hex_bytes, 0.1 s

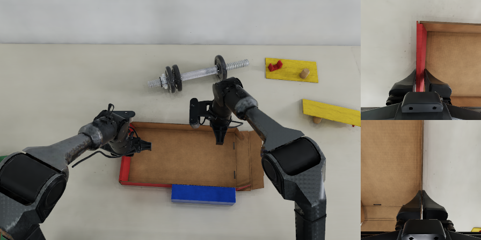R 125 871 380, 1 100 0, 5 0 100, 3. L -153 883 300, 1 100 4, 100 -1 -5, 17. Camera 909, 1 91 42, 100 -1 0

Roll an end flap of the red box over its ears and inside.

800800800800800800FFF7FE8087FD7F97FF7FEE0D
